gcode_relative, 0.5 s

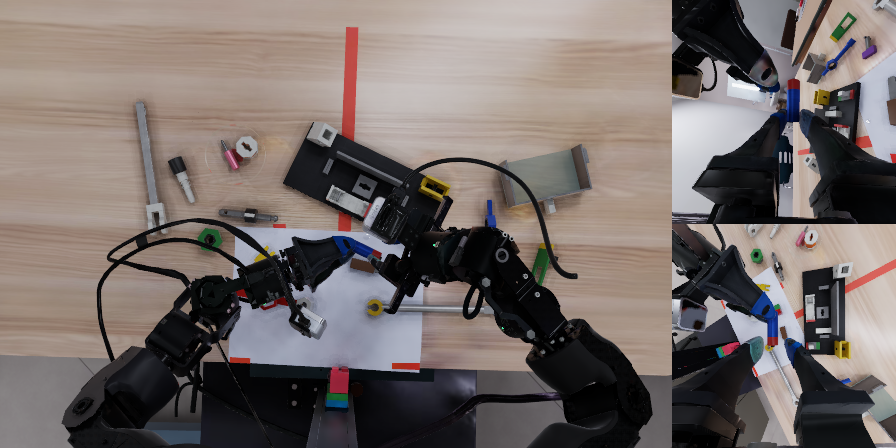R 263 -37 185, 6 55 -83, 88 -43 -22, 26. L 267 1 156, 42 -91 -9, -27 -3 -96, 16. Camera 222 20 1209, 7 0 -100, 4 -100 0

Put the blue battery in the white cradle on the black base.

T1 G91 G1 X1.6 Y8.1 Z-11.6 A0.0 B0.0 C0.0 S26.1
T2 G91 G1 X0.0 Y0.0 Z0.0 A0.0 B0.0 C0.0 S0.0
